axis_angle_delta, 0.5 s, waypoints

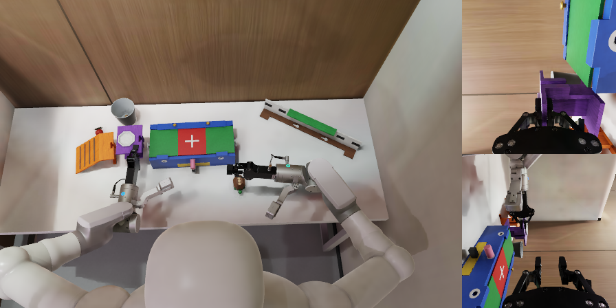R 432 -53 209, 11 99 0, 1 0 100, 24. L 553 266 126, 100 -6 0, 0 0 -100, 6. Camera 1 -25 1228, 43 -2 -90, -3 -100 1

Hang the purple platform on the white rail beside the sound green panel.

right position: -0.1 0.0 0.0; rotation: -0.35 -0.90 0.25 0.1; gripper: 2.4
left position: 1.0 -1.2 -1.6; rotation: 0.63 -0.08 0.77 0.1; gripper: 0.0
